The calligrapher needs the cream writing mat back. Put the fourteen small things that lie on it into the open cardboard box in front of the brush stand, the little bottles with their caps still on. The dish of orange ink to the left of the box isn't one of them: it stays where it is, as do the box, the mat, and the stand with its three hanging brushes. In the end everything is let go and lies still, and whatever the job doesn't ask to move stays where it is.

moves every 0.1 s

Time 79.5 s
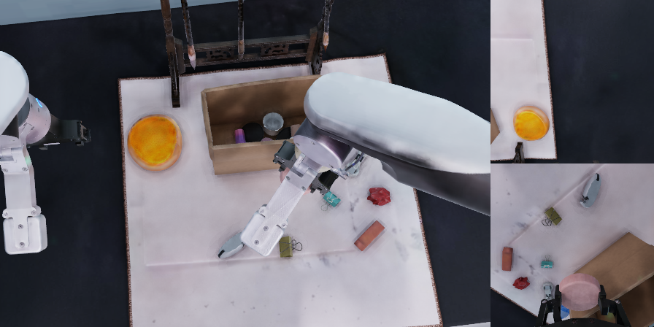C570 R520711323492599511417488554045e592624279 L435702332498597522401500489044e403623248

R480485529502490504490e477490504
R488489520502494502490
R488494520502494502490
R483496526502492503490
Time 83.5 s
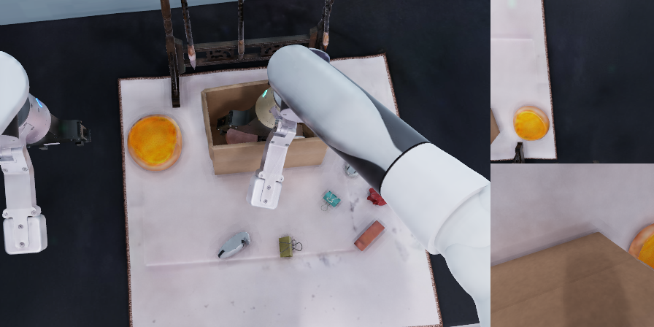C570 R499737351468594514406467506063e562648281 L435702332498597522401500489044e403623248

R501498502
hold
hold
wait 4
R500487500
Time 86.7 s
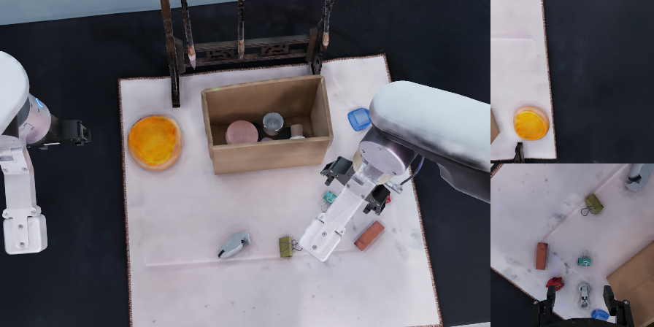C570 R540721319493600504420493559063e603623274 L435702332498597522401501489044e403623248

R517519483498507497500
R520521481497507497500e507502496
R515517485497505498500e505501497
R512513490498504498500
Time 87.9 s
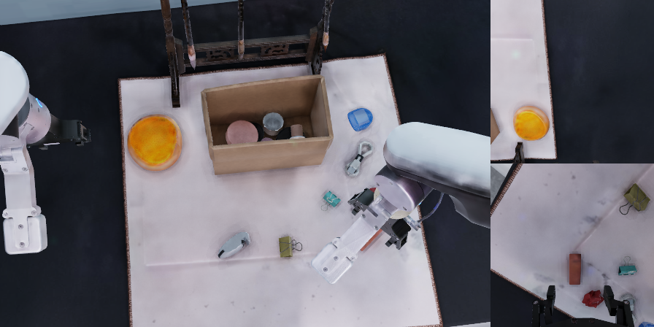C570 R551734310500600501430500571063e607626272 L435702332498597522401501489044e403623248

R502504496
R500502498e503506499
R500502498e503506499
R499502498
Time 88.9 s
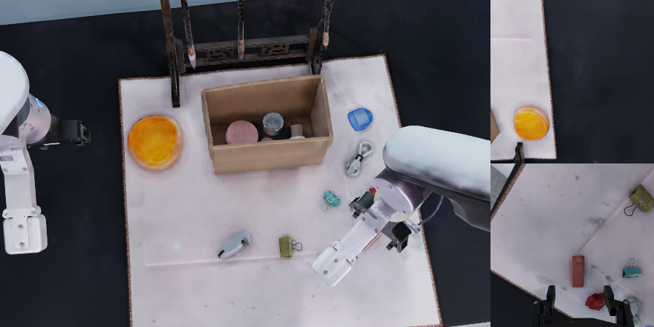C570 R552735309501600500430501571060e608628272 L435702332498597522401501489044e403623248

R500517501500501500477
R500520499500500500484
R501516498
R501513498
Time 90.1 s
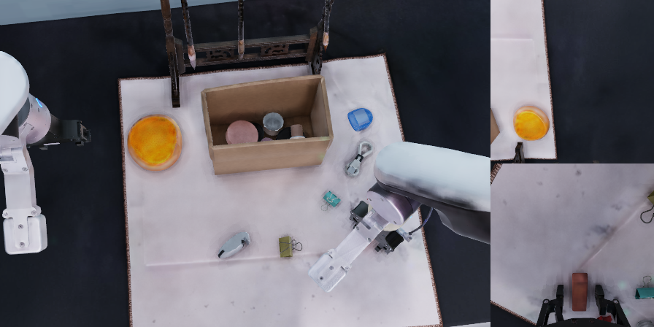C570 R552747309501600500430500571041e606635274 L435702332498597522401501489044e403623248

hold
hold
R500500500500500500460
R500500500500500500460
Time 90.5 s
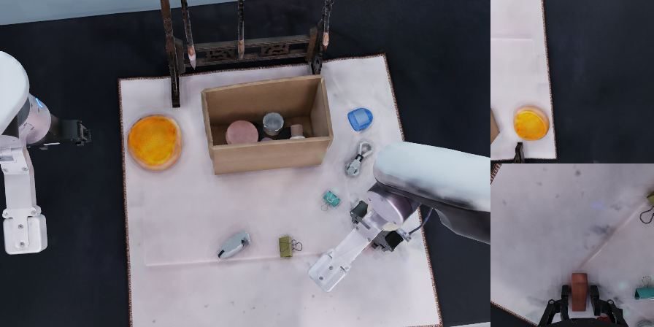C570 R551747309501600500430500571024e606635274 L435702332498597522401501489044e403623248

R500500500500500500471
R501500500500500500482
R501500500500500500482
R500500500500500500482
R499489501
R499477502
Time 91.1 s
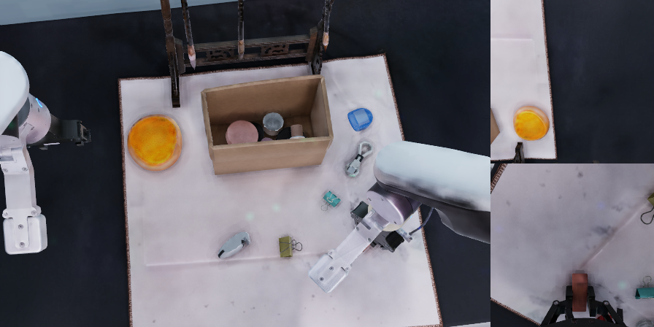C570 R552745309501600499430501571019e606634274 L435702332498597522401501489044e403623248

R490465512501493502490
R482460520502486503490
R475458527503483503490
R471459529504482503490
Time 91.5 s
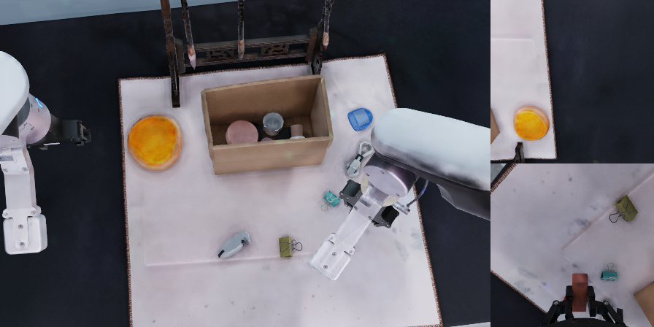C570 R546733314498600500419498559019e604628274 L435702332498597522401501489044e403623248

R469460531504482503490
R469461531504482503490
R467462532505482503490
R467464532505482503490
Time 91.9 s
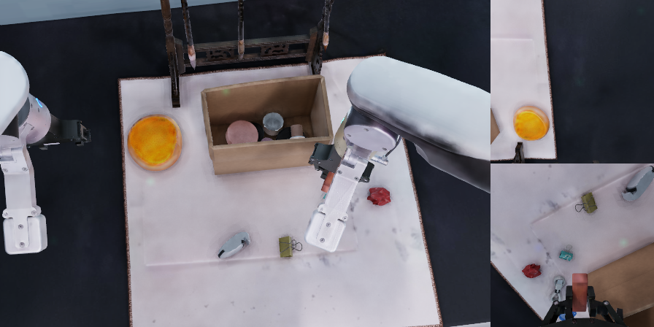C570 R532716326492600504406491532019e595623277 L435702332498597522401501489044e403623248

R469471529504485502490
R473477526503487502490e469490507
R475481523503488501490e470491505
R476486526504489500490
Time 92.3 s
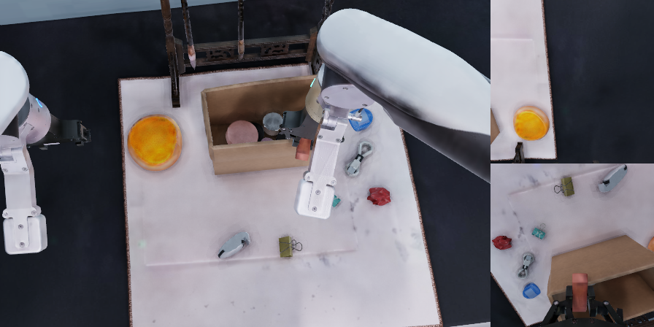C570 R522708335489599505402488515019e584621280 L435702332498597522401501489044e403623248

R473492526504488501490
R472497522503488502490
R476506518502490502490
R479513517502491501490
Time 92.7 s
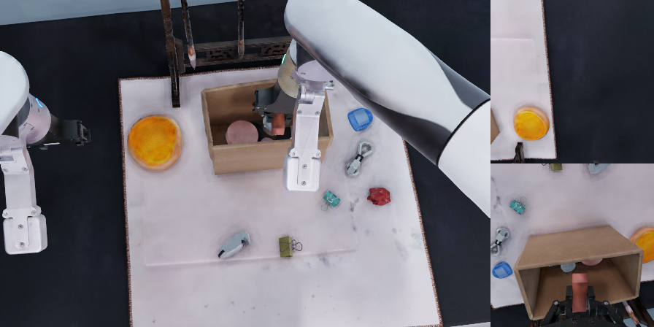C570 R512707344486599508401486498019e572625281 L435702332498597522401501489044e403623248

R486524510502491501490
R491531504502492501490
R498537499500496500490
R499539498
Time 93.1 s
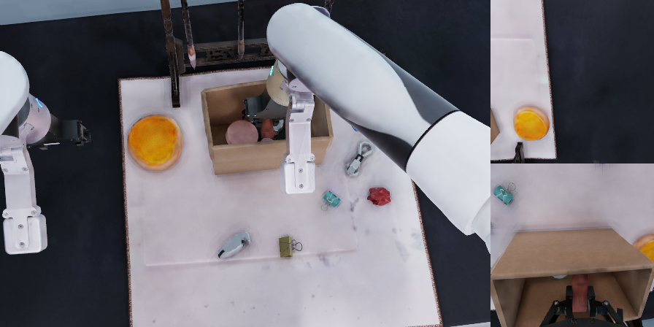C570 R508719348484598509402485487019e565633282 L435702332498597522401501489044e403623248

R500537498
R500525498
R500519498e499516500
R500518500e499516499
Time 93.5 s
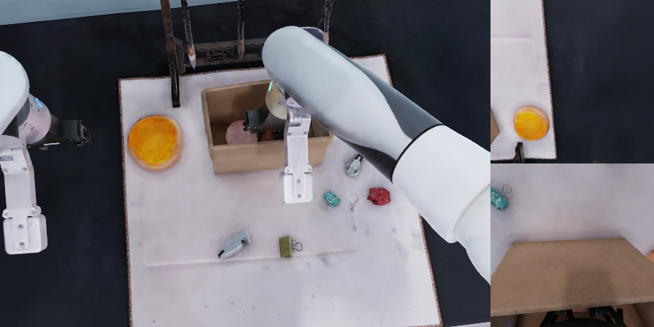C570 R508728348485598510402486487019e564639282 L435702332498597522401501489044e403623248

R498519497
R498515498
R499511499
R500510499
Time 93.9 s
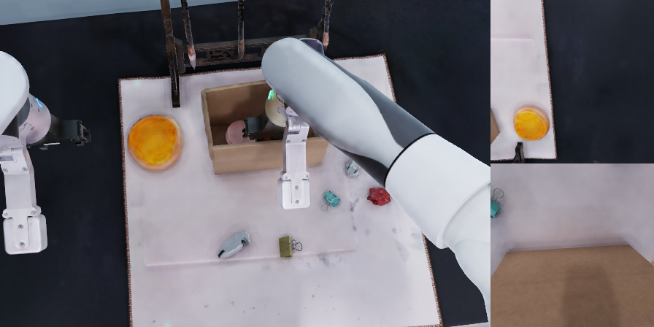C570 R508735347484598509402485487019e562644281 L435702332498597522401501489044e403623248

R500509499
R500508499
R500508500
R500508500
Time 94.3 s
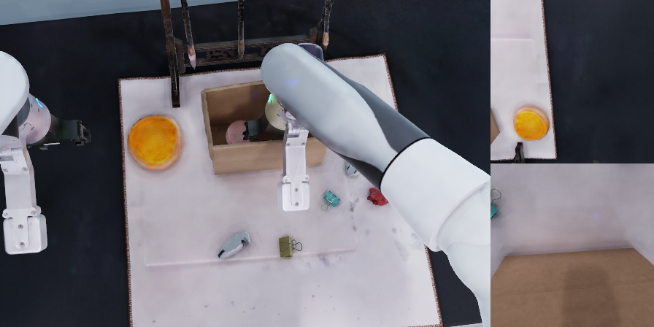C570 R508738347484598509402485488019e561646281 L435702332498597522401501489044e403623248

R499505499
R500502499
hold
hold
R500500500500500500514
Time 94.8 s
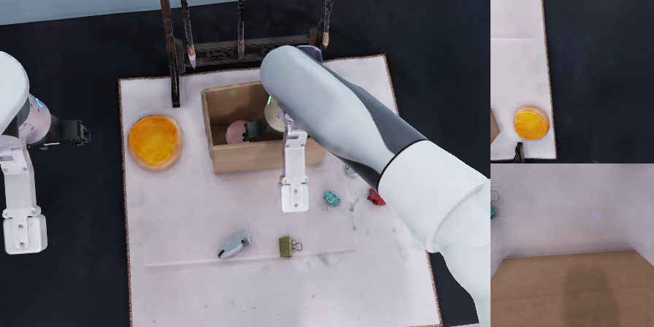C570 R508738347484598509402485487019e561647281 L435702332498597522401501489044e403623248

R500500500500500500509
R500500500500500500508
hold
hold
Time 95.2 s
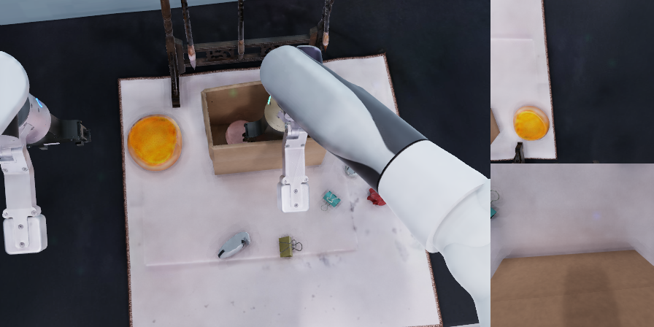C570 R508738347484598509402485487027e561646281 L435702332498597522401501489044e403623248

hold
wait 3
R500486500
R500473500
R500453503500503500500
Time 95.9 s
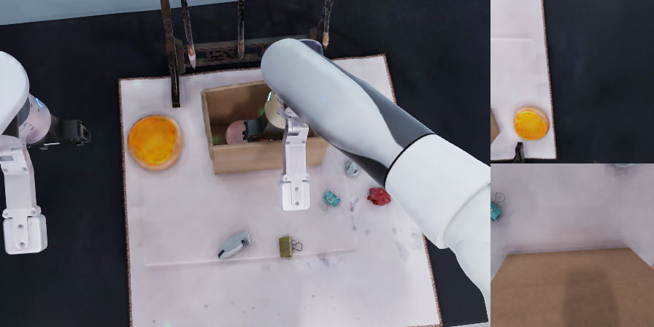C570 R508732346485599507402486488027e563642282 L435702332498597522401501489044e403623248

R500444503499506500500
R502449504500507500500
R506459504499508499500
R518470500498509499500
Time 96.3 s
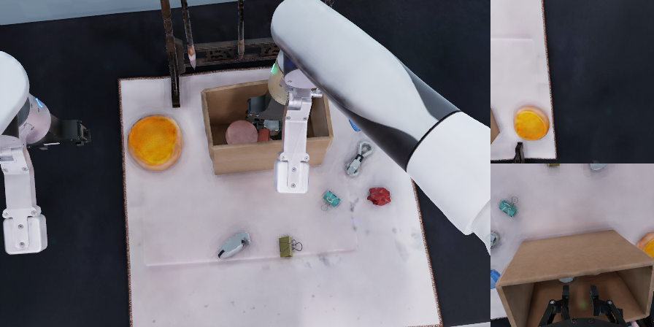C570 R510715346487599506401487499027e567633282 L435702332498597522401501489044e403623248

R527476500499510499500
R525484500499508499500
R525489499499507499500
R531493497498509499500
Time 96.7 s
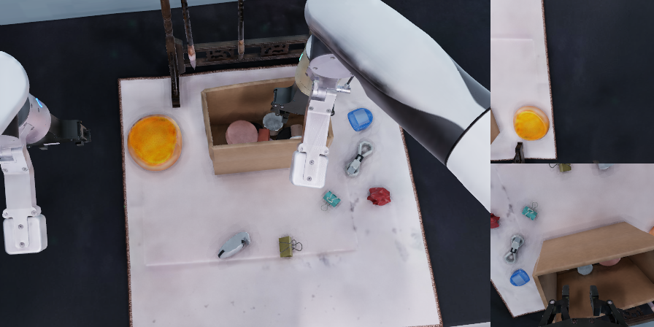C570 R519710345489599506401489509027e575629282 L435702332498597522401501489044e403623248

R538494497498510498500
R526496499499506499500
R524499498499506499500
R531502497499509498500e516487495
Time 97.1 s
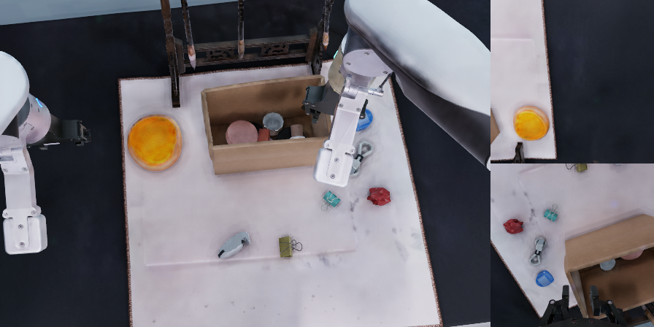C570 R532710344492600504403491522027e584627281 L435702332498597522401501489044e403623248

R539503497498511498500e518485494
R527499500499506498500
R523507499499506498500
R525516497499509498500
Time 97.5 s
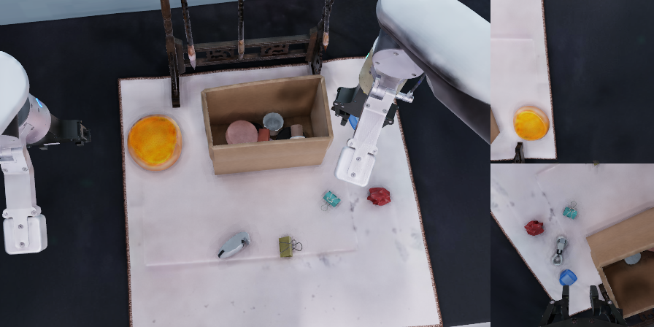C570 R543712344495600503406494533027e588624280 L435702332498597522401501489044e403623248

R524516497499508499500
R514523497498507499500
R507529499498509498500e492508504
R504526498498507498500e491507504
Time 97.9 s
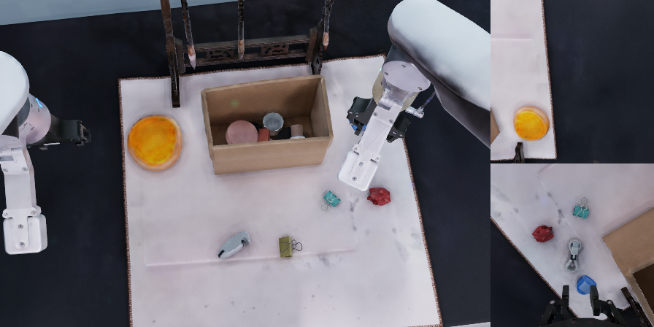C570 R549722344497600501410497544027e589628280 L435702332498597522401501489044e403623248

R503521499499505498500
R500519500500505499500
R500520498499504499500
R500515499499504499500
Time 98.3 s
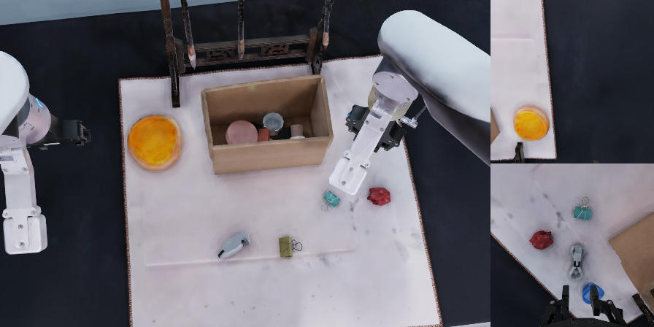C570 R549729344499600501413499550027e587631281 L435702332498597522401501489044e403623248

R500513499499504499500
R499510499
R499509499500502500500
R500508500500502500500
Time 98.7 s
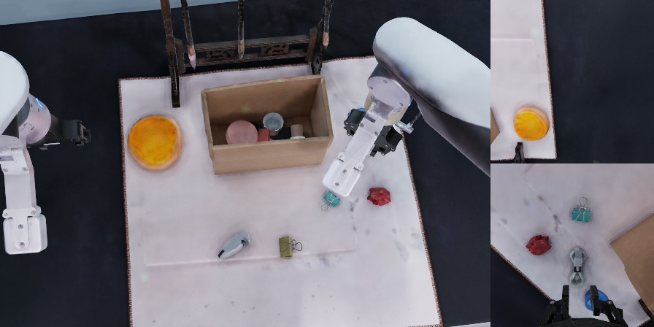C570 R549732343500600501415499553027e586633281 L435702332498597522401501489044e403623248

R500508500499502499500
R500508500
R499505499
R500502499
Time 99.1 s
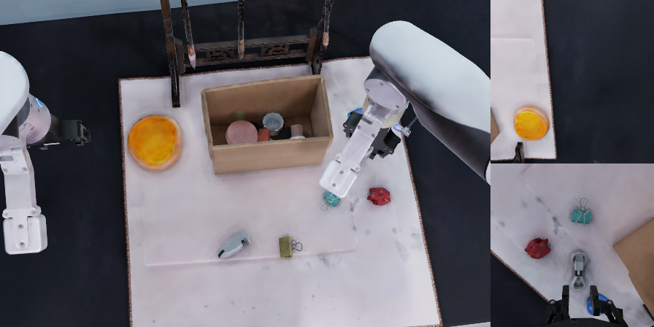C570 R549735343501600500416501554027e584635281 L435702332498597522401501489044e403623248

hold
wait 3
R500510501500501500508
R500518501500501500508
R500522498500500500505
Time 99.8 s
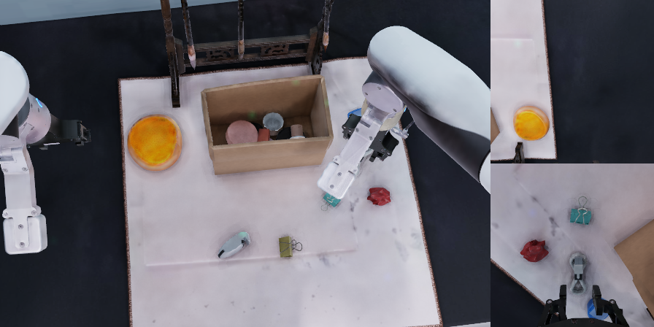C570 R549738344500600500417500555034e583637282 L435702332498597522401501489044e403623248

R499516498
R500512499
R500510500
R500510499
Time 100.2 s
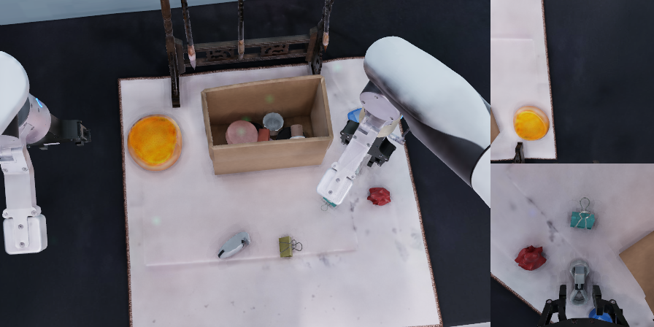C570 R549744344500600500416500555034e582641282 L435702332498597522401501489044e403623248

R499509499
R499508499
R500508499
R500507499
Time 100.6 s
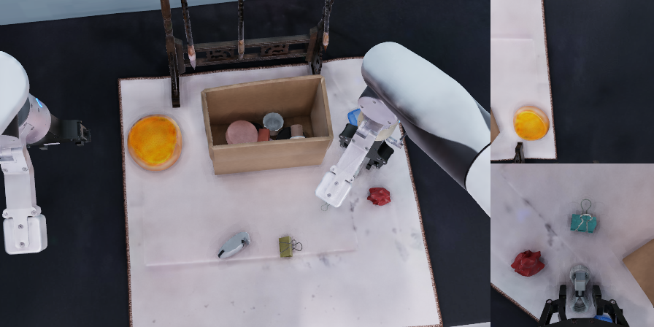C570 R549746343500600500416500555034e581643282 L435702332498597522401501489044e403623248

R500505500
R499502500e501506499
hold
R498500499
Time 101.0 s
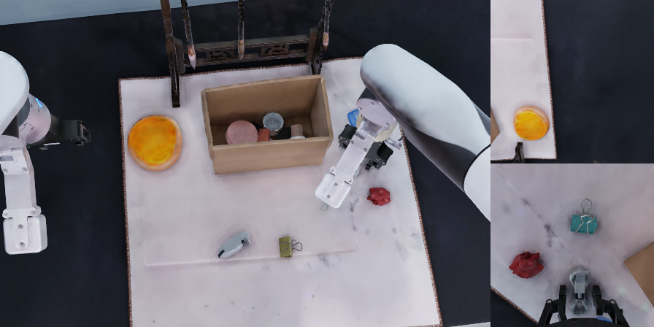C570 R549748344501600500416500554034e581644281 L435702332498597522401501489044e403623248

hold
hold
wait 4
R500501500500500500465
R500502500500500500465
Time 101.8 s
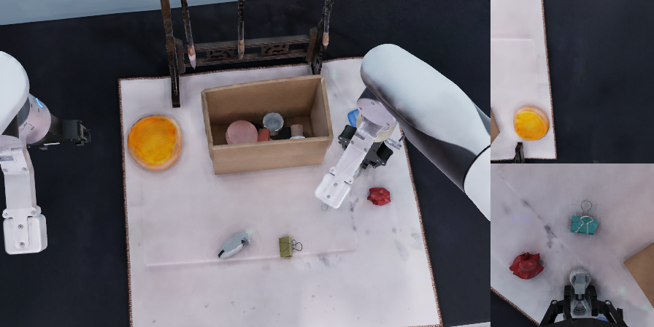C570 R549748343500600500416500555017e582644281 L435702332498597522401501489044e403623248

R500501500500500500477
R500500500500500500489
R500500500500500500489
R500500500500500500489
R499487500500499500490
R499473500500498500490
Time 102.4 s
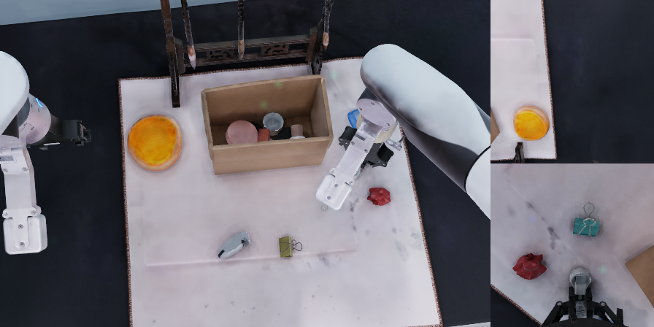C570 R549745342501600499416501554011e583642281 L435702332498597522401501489044e403623248

R500454504503493500490
R500444505505489500490
R500439504506487500490
R499439504506487500490
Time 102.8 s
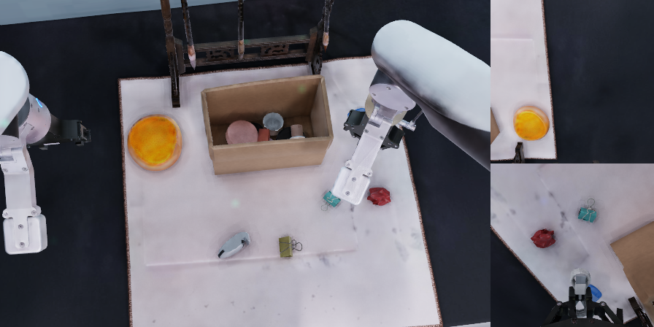C570 R549728343501600504409499542011e589631280 L435702332498597522401501489044e403623248

R491444505505488500490
R483449507505488500490
R473465508505489500490
R467477509505490499490
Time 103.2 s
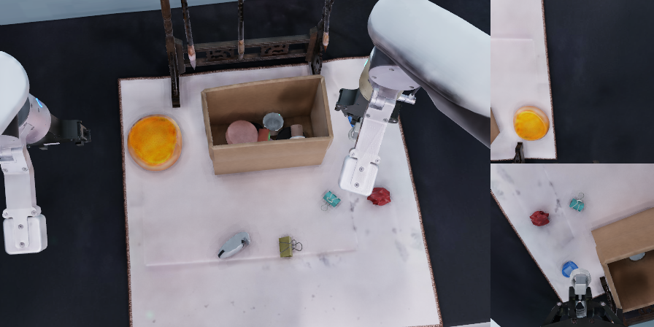C570 R543710345500599510404497527011e590621278 L435702332498597522401501489044e403623248

R468485507503492499490
R467491508503492499490
R465496509504492499490e470496504
R461500507503491499490e468499504
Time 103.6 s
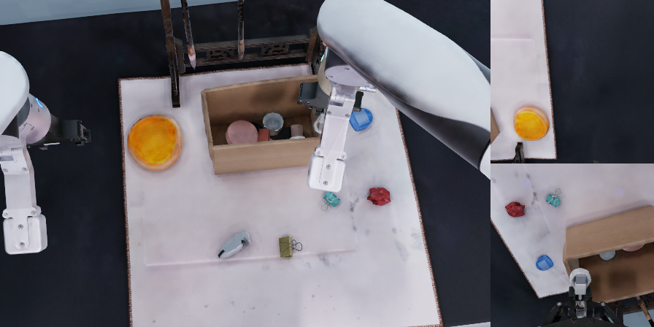C570 R530706347499599515401496515011e580620280 L435702332498597522401501489044e403623248

R478499504502494499490
R478505504502494499490
R472510506503492499490
R470511504502493499490
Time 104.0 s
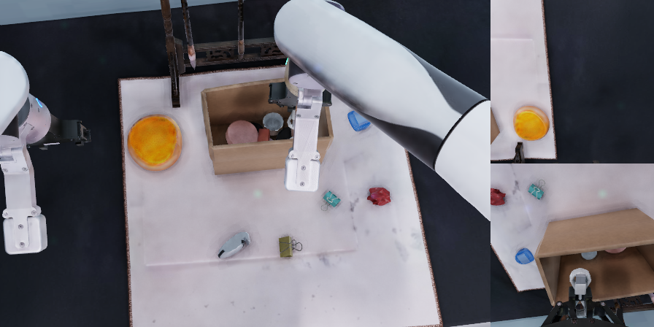C570 R518708349499598519400498504011e570622281 L435702332498597522401501489044e403623248

R482517502502494499490
R489524502502493499490
R495533499502493498490
R499537499502492498490
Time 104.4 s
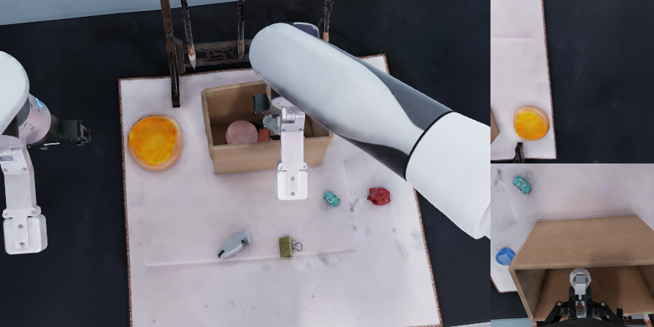C570 R513718350498597523400499494011e566627281 L435702332498597522401501489044e403623248

R501536498502492498490e504524503
R501525497501495498490e505520502
R498521495
R499519499
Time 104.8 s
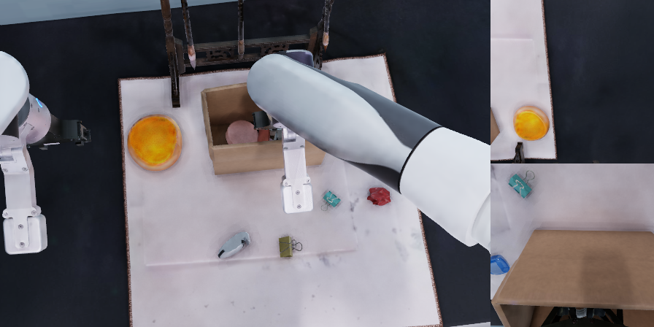C570 R514728350498597524401502488011e566634282 L435702332498597522401501489044e403623248

R500519499
R501516499
R501512500
R500509500e501512500
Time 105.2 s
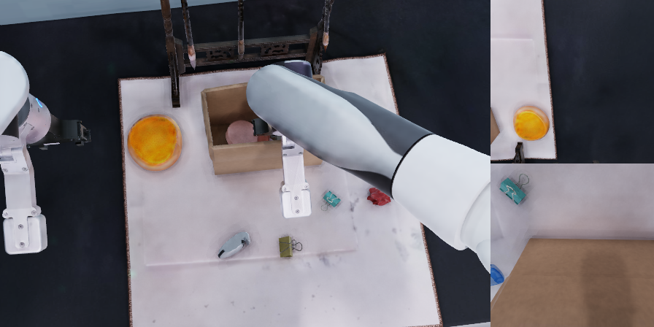C570 R514733350499597524401502488011e565638282 L435702332498597522401501489044e403623248

R500508500e502512500
R499509498
R501509500
R500508500
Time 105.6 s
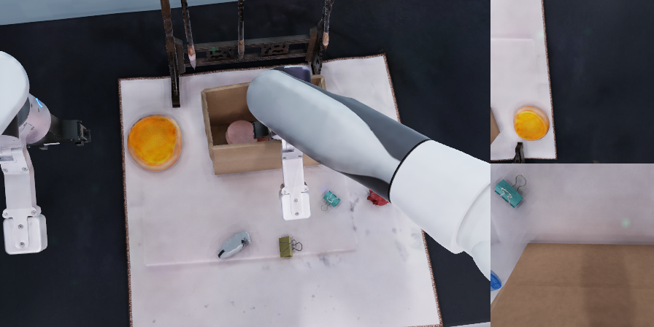C570 R514736350499597524401502488011e565641282 L435702332498597522401501489044e403623248

R500505499
hold
hold
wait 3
R500499500500500500518
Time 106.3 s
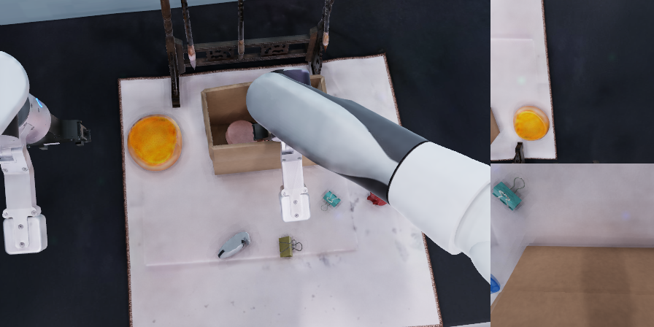C570 R514737350499597524401502488012e565642282 L435702332498597522401501489044e403623248

R500499501500500500518
R500499501500500500516
hold
hold
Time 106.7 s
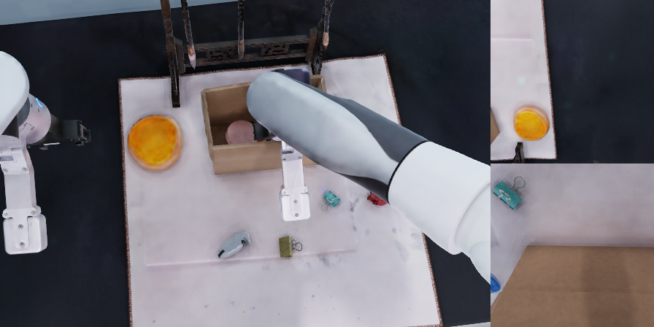C570 R514737350499597524401502488029e565642282 L435702332498597522401501489044e403623248

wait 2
R500487500
R500474500
R500456503
R500447503501498501500
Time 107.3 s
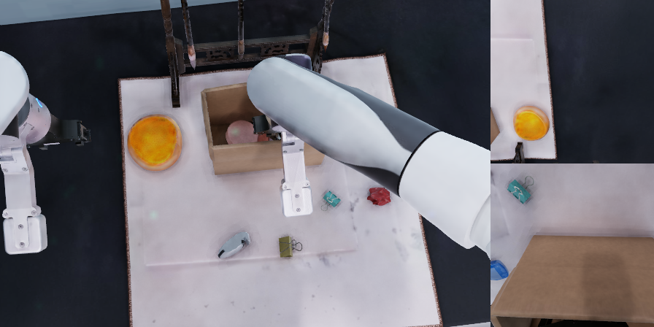C570 R514729349499597523401502488029e567637282 L435702332498597522401501489044e403623248

R503451505502497501500e517479499
R508461505501497501500e517485499
R517473506500497501500
R527477510501497501500
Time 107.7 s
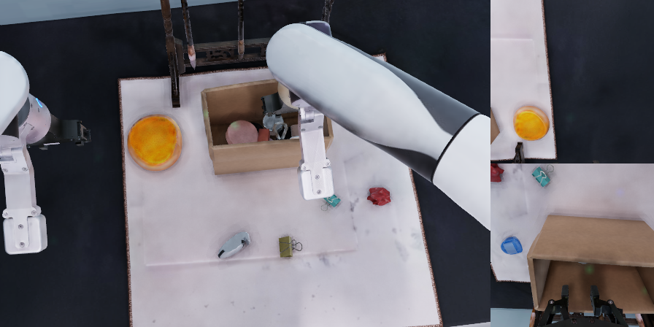C570 R518713351497597524402501482029e574629282 L435702332498597522401501489044e403623248

R522486508
R524492508501499500500
R529495508501497500500
R538495511501498500500
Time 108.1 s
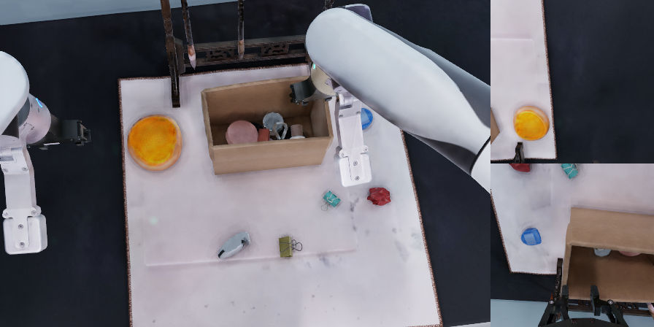C570 R527710354495597525402501479029e581627281 L435702332498597522401501489044e403623248

R538499511500498501500
R537503511500497501500
R538506510500498500500
R534515508500498500500
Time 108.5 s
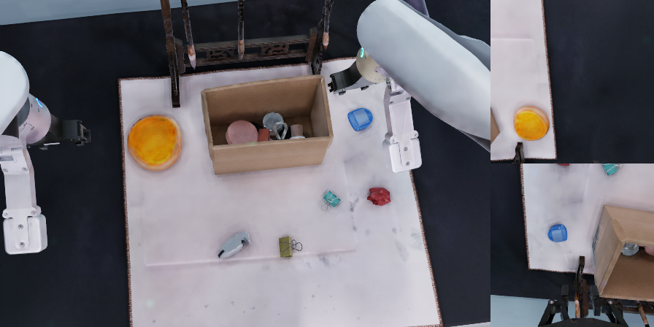C570 R542710360494597525404501473029e589628280 L435702332498597522401501489044e403623248

R531522508500497500500
R520518503
R511523501500499501500
R506529501501498501500
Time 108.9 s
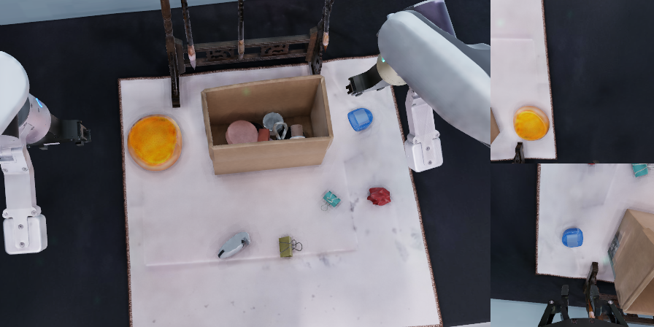C570 R549718362492596526405500470029e591632280 L435702332498597522401501489044e403623248

R506529498e497507501
R504524498499499500500e494504502
R502519501500498499500
R501518501
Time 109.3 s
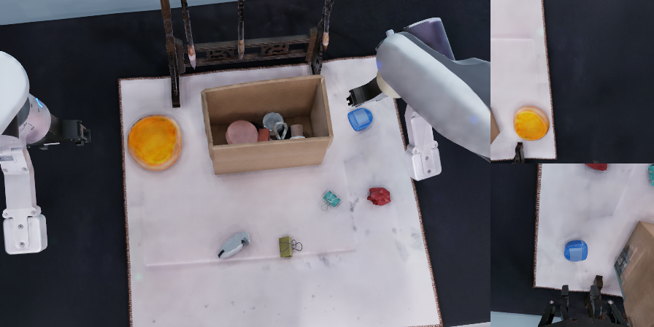C570 R550726362491596526405500468029e590635280 L435702332498597522401501489044e403623248

R500517498500499500500
R501513499
R501511499500499500500
R501510499
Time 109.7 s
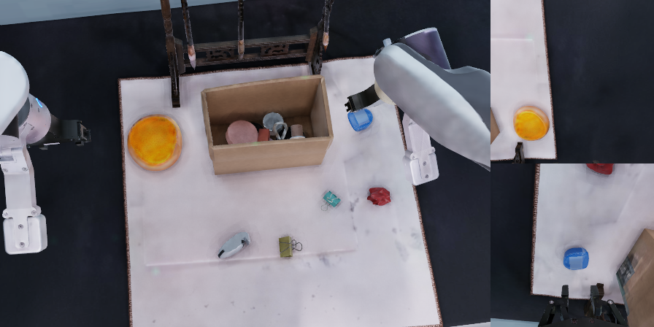C570 R550732362491596526406500467029e589637280 L435702332498597522401501489044e403623248

R500510499
R500509499500499499500
R500509499e495500501
R500506499
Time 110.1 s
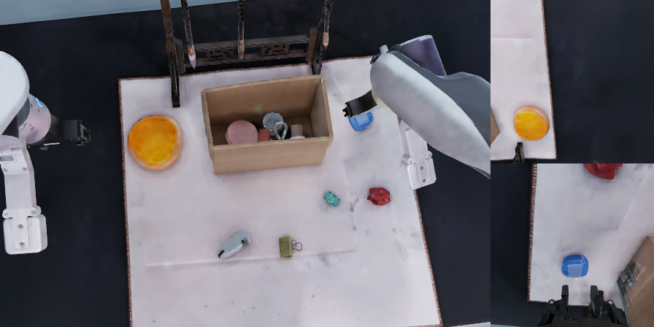C570 R550735361491596526406500466029e588638281 L435702332498597522401501489044e403623248

R502501501
R501499502
hold
hold
hold
